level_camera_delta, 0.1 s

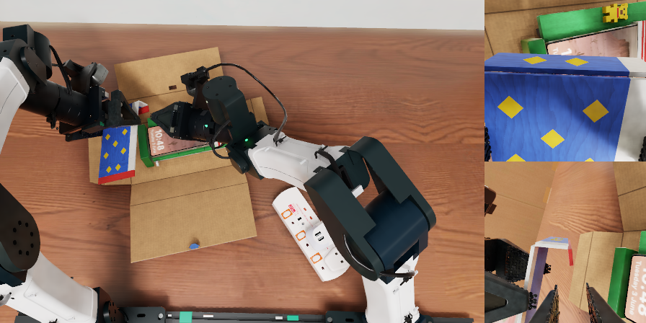R -168 593 347, -90 31 32, 41 83 36, 21. L -251 589 328, 46 87 17, 89 -46 1, 92. Camera 750, -1 92 39, 100 1 0

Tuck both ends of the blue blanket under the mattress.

R514478459493502503501 L498501501498497500485
